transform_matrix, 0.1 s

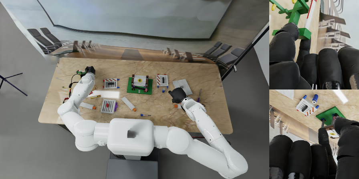R 348 -272 242, 9 44 -89, -97 -17 -18, 23, tips 9 -130 187, 11 -162 188, -3 -130 114, 11 -124 105, 25 -126 96. L 627 453 95, 18 72 -67, 97 -25 0, 15, tips -9 145 198, -11 157 185, -25 138 99, -4 131 97, 12 130 94. Camera -166 -34 1308, 47 3 -88, 5 -100 -1
right matrix: 0.231 -0.969 0.091 0.348 -0.881 -0.168 0.442 -0.272 -0.413 -0.182 -0.892 0.242; gripper: 0.023; thumb: 0.009 -0.130 0.187; index: 0.011 -0.162 0.188; middle: -0.003 -0.130 0.114; ring: 0.011 -0.124 0.105; little: 0.025 -0.126 0.096
left matrix: 0.172 0.968 0.184 0.627 0.649 -0.251 0.718 0.453 0.741 -0.004 -0.671 0.095; gripper: 0.015; thumb: -0.009 0.145 0.198; index: -0.011 0.157 0.185; middle: -0.025 0.138 0.099; ring: -0.004 0.131 0.097; little: 0.012 0.130 0.094

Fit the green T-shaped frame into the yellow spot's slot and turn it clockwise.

right matrix: 0.232 -0.969 0.090 0.348 -0.881 -0.169 0.443 -0.272 -0.413 -0.182 -0.892 0.242; gripper: 0.026; thumb: 0.010 -0.130 0.186; little: 0.025 -0.127 0.096
left matrix: 0.166 0.970 0.177 0.627 0.649 -0.242 0.721 0.457 0.742 -0.005 -0.670 0.097; gripper: 0.000
